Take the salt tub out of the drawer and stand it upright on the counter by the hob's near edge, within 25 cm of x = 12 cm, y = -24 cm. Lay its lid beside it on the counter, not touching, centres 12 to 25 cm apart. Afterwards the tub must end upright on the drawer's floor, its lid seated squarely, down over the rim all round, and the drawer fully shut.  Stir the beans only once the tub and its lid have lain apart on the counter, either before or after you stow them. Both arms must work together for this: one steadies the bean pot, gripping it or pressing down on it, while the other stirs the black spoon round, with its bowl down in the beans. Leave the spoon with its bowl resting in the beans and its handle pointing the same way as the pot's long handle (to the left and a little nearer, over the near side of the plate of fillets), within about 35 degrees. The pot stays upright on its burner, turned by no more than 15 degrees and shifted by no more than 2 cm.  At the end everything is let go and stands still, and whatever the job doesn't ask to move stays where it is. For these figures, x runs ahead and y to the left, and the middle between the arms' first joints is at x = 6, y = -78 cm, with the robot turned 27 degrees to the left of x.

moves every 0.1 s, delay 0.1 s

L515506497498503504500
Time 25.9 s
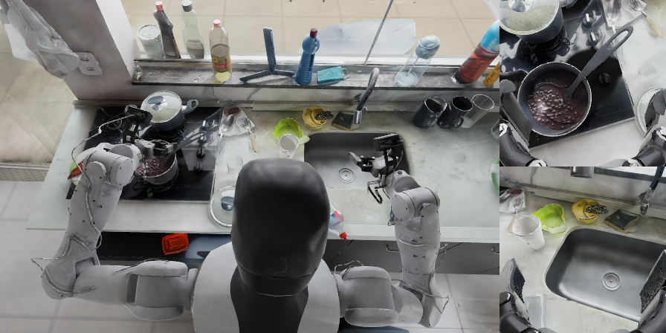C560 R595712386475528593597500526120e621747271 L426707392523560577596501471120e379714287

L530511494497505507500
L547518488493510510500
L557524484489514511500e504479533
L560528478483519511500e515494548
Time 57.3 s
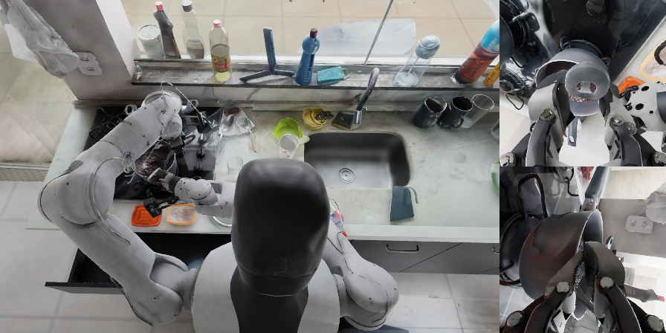C560 R410742378416528546479404520000e539722331 L442722394495597523534524409028e416640310

R503508501 L502500532500500500490
R503508501 L492500534e503519527
R503508501 L482499524e492519517
R503508501 L479500512500499498490
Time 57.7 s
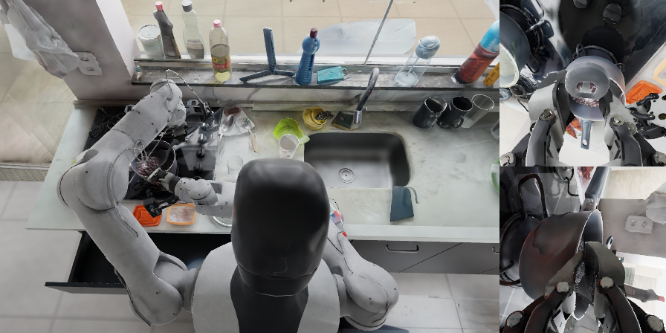C560 R410742378416528546479404520000e539722331 L439722405494597523533524409028e418643316

R503508501 L481499499500494498490
R503508501 L485499490500488499490
R503509501 L499498487499485499490
R503508501 L512497488498484499490e503497499
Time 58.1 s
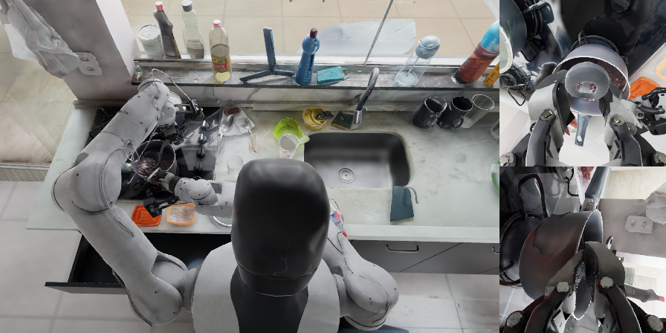C560 R410742378416528546479404520000e539722331 L433722402493598520547521414028e415644316

R503508501 L514490502501484494490e499502501
R503508501 L513484515505484488490
R503508501 L490476525511482483490
R503508501 L474470528515482480490
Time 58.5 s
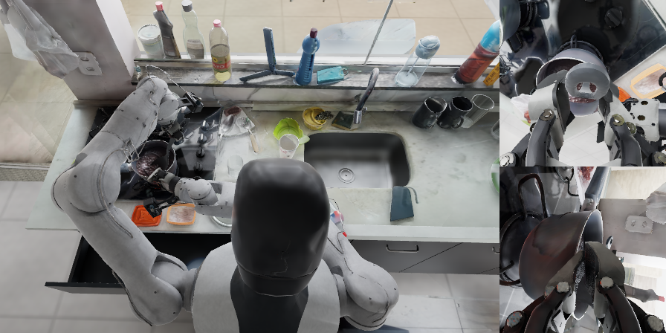C560 R410742378416528546479404520000e539722331 L435717406501597525568517429028e411646312

R503508501 L454468519520480478490
R503508501 L445469508523479478490
R503508501 L443479484520478483490e436540438
R503508501 L448485468516477487490e440557435
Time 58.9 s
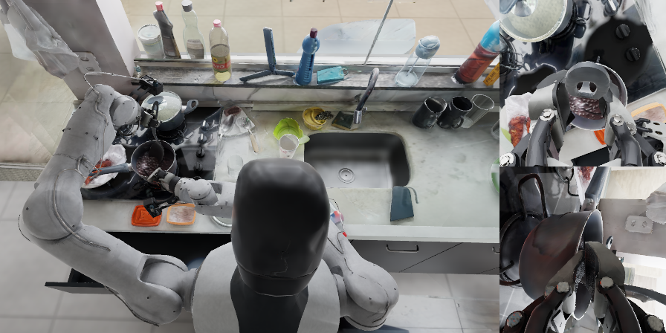C560 R410742378416528546479404520000e539722331 L409706407512582556592512464028e391656295

R503508501 L481490461509477491490
R503508501 L506492460503477494490
R503508501 L526494478501477496490
R503508501 L533495499502476496490
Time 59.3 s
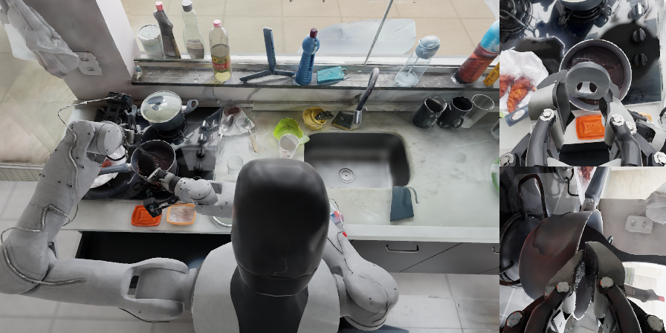C560 R410742378416528546479404520000e539722331 L410704395497578562600503501027e383663286

R503508501 L520497522501476498490e523465533
R503508501 L506501539500475498490e529470547
R503508501 L480502539500474497490
R503508501 L461501530501474497490
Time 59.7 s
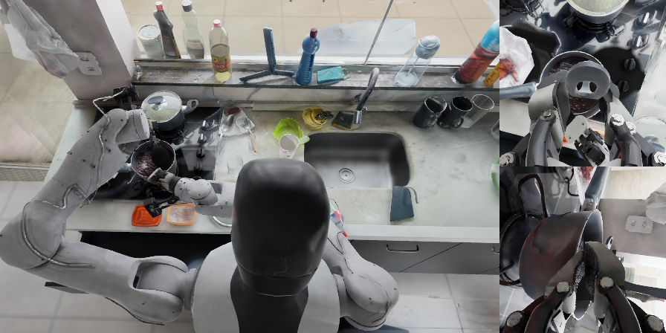C560 R410742378416528546479404520000e539722331 L411704406481579558595500532027e389656293

R503508501 L452500501502472496490
R503508501 L455499476502473497490
R503508501 L480499457503474496490
R503508501 L497495446503473499490e556431463
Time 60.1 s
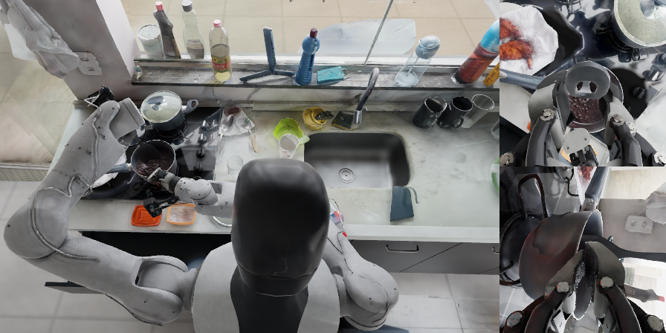C560 R410742378416528546479404520000e539722331 L396706401467580550577492564027e395649294

R503508501 L518495451503469500490e576431479
R503508501 L529495458504463500490e593437494
R503508501 L527496481504460501490e606450518
R503508501 L523497500505457501490e618465538
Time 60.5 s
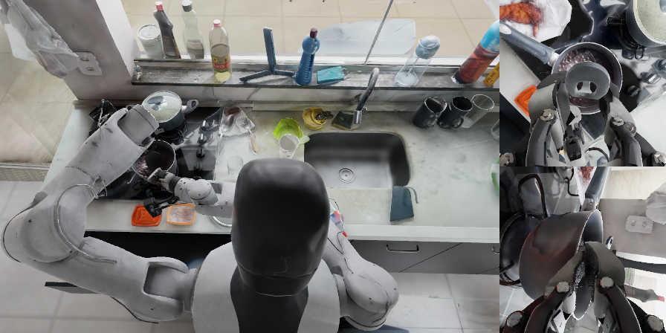C560 R410742378416528546479404520000e539722331 L405705391457581540554487583027e418633294

R503508501 L500498512505456502490e607482549
R503508501 L480498520506457503490e589500554
R503507501 L459501504505464496490e543505534
R503507501 L446505485503474489490e497504509
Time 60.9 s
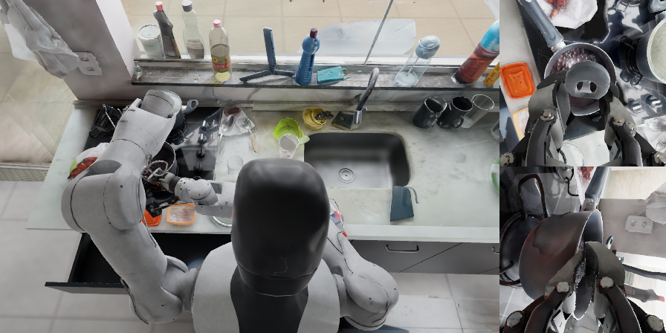C560 R410742378416528546479404520000e539722331 L400707393447582522513482597027e433628300

R503508501 L452513466502482478490
R503508501 L469521459503487471490
R503508501 L481531469502489466490e446511478
R503508501 L488537482501491464490e464516501
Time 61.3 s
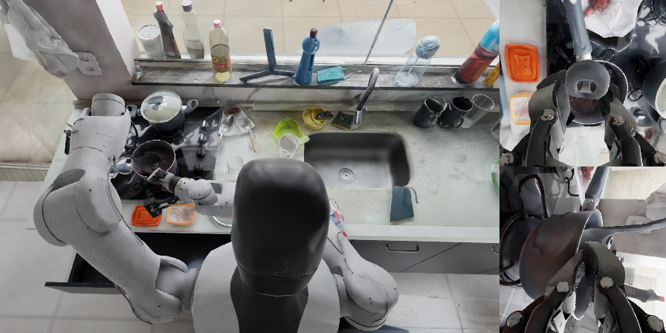C560 R410742378416528546479404520000e539722331 L386719379486598516483482597028e418633299

R503508501 L484540497501491466490
R503508501 L479542505501491469490
R503508501 L483537506501493475490
R503508501 L486528504500494481490
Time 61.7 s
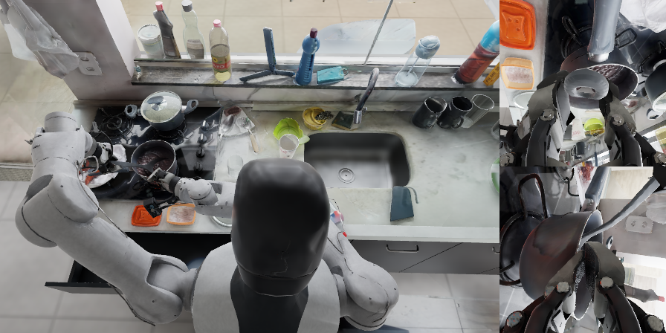C560 R410742378416528546479404520000e539722331 L381733379522596518469489594028e407642305

R503508501 L490517507498497488490e500524534
R503508501 L490511510496499493490
R503508501 L492505508497501499490
R503508501 L495503503
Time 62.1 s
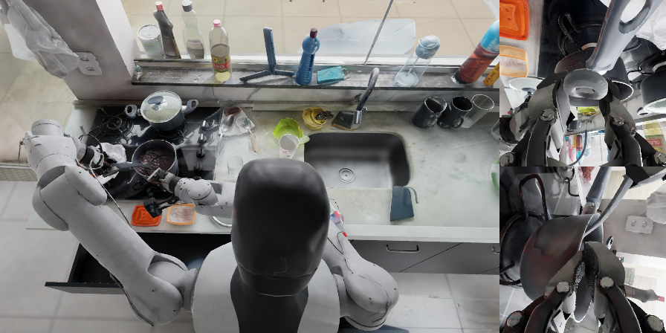C560 R410742378416528546479404520000e539722331 L378738382536592516466497594028e405651314

R503508501 L498500501
R503508501 L498499501
R503508502 L498499501
R503508502 L498499501
R503508501
R503508501
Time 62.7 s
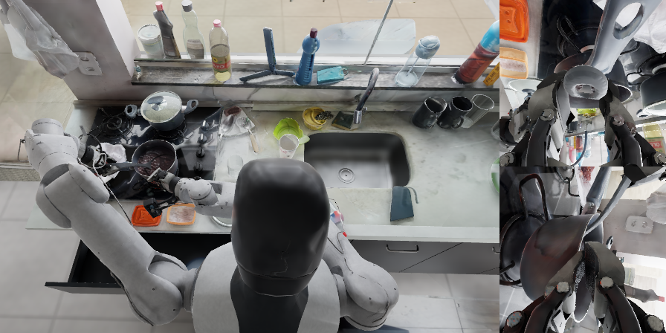C560 R410742378416528546479404520000e540722332 L378738382535592516466496594028e405652315

R503508502
R503508502
R514493496 L500500500500500500528
R526479491 L500499500500500500528
R546468486 L496486498506507504521
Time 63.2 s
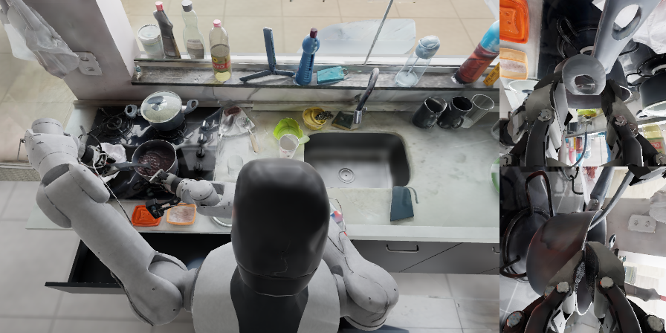C560 R418738375417531547477405521000e550723334 L377737382533593516468495595051e407650314

R561467481 L493473496511514508505e514478490
R572474482 L502475498515525510500e516474486
R575479485 L507487496516534515500
R577483489500499501540 L519498495517537512500
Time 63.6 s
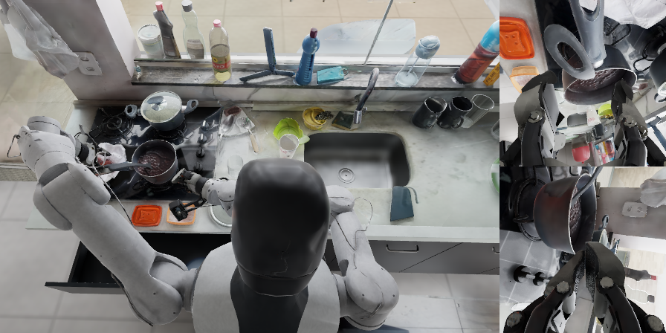C560 R442730370417530546477405521000e572723336 L376731381525594524503475597053e409644310

R578485492500500501540 L526502495517538511500
R579488498500500500540e574501475 L533510490517538510540
R579489500500500500540e573498466 L539514486517539508540e493489469
R580490507500501501540 L547521478515539508533e494491471
